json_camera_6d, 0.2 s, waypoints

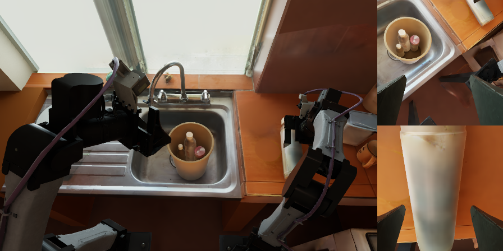R 400 72 834, 7 29 96, 99 10 -10, 86. L -80 13 536, 67 -18 72, 73 37 -57, 84. Camera 872, -2 -56 -83
{"right": {"position": [0.400, 0.072, 0.834], "rotation": [0.129, -0.953, 0.275, 0.989, 0.105, -0.102], "gripper": 0.086}, "left": {"position": [-0.080, 0.013, 0.536], "rotation": [0.166, -0.909, -0.382, 0.728, 0.374, -0.574], "gripper": 0.084}}

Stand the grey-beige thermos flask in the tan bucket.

{"right": {"position": [0.395, 0.086, 0.848], "rotation": [0.141, -0.943, 0.301, 0.988, 0.115, -0.101], "gripper": 0.087}, "left": {"position": [-0.080, 0.012, 0.536], "rotation": [0.166, -0.908, -0.384, 0.727, 0.375, -0.574], "gripper": 0.084}}
